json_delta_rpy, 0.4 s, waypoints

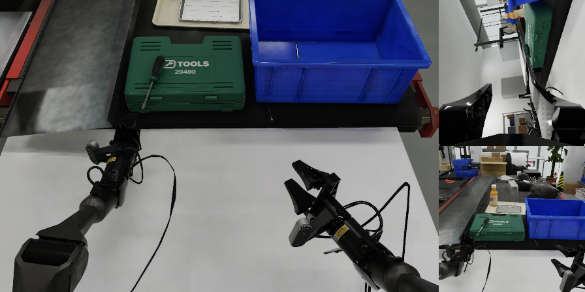R 441 -175 199, 86 51 -1, -9 13 -99, 57. L 671 199 112, 99 -15 -2, -2 0 -100, 35. Camera 1 1 883, 61 -2 -79, -3 -100 1

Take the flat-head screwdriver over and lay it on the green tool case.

{"right": {"position": {"x": 0.1, "y": 0.0, "z": 0.1}, "grip": 0.67}, "left": {"position": {"x": -9.9, "y": 2.4, "z": 0.9}, "rotation": {"roll": 0.6, "pitch": 0.5, "yaw": 0.3}, "grip": 0.42}}
